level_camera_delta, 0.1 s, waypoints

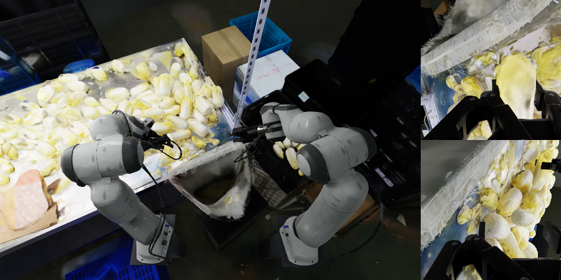R 85 1076 630, -87 49 10, -49 -87 -1, 72. L -262 1112 594, 60 79 -6, -80 60 -5, 41. Camera 1228, -2 87 50, 100 3 0

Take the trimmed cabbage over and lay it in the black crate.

R440500500498507511500 L550500510502506495460
